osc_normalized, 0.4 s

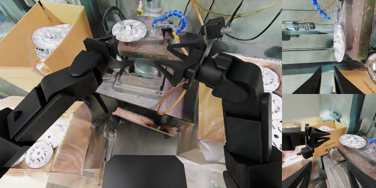R 465 -35 441, 58 81 -13, 81 -58 -1, 63. L 564 117 408, 95 -31 -7, -7 3 -100, 22. Base. Camera 218 25 668, 51 0 -86, 1 -100 0

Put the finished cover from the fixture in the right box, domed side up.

[0.000, 0.000, 0.000, 0.000, 0.000, 0.000, -0.28, 0.113, -0.010, -0.169, 0.001, -0.034, 0.009, 0.56, 0.000, 0.000, 0.000]
